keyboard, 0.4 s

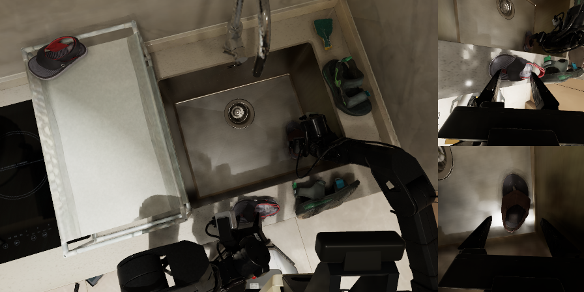R 319 978 157, -1 96 28, 100 0 5, 94. L 101 786 -76, 27 73 63, 84 -50 22, 53. Camera 1054, 3 99 15, 100 -3 0

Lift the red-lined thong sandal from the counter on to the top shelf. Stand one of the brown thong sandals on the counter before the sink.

R> a1 f27 w8 e1 L> d2 f4 w3 i1
